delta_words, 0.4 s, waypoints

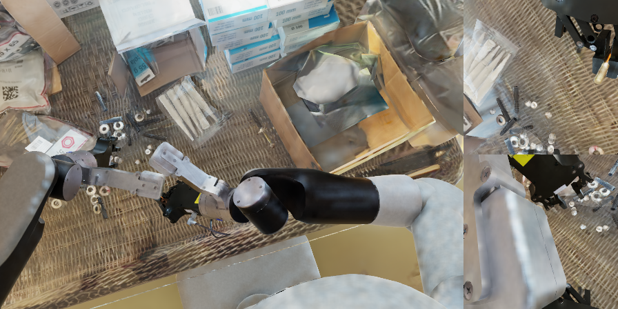R -139 829 104, -74 66 14, 42 29 86, 4. L -253 857 196, 11 94 33, -19 35 -92, 27. Camera 932, 0 97 23, 100 0 0

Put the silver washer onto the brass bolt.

R right 5 near 13 tipaway 23 ccw 21 tipright 5 close 4 L left 5 down 14 away 62 tipnear 10 ccw 25 tipleft 2 open 1
